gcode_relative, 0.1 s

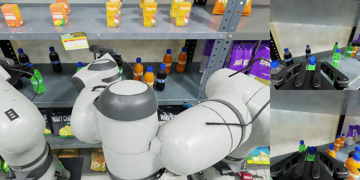R 543 57 183, 91 -39 -18, -39 -92 1, 26. L 463 458 184, 91 -38 -17, -38 -92 0, 26. Camera -328 13 690, 76 -5 -64, -5 -100 2

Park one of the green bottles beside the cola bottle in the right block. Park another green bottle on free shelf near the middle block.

T1 G91 G1 X-9.3 Y-10.5 Z1.7 A0.3 B-0.1 C-2.6 S0.0
T2 G91 G1 X0.0 Y-13.3 Z1.9 A0.0 B0.0 C0.0 S0.3
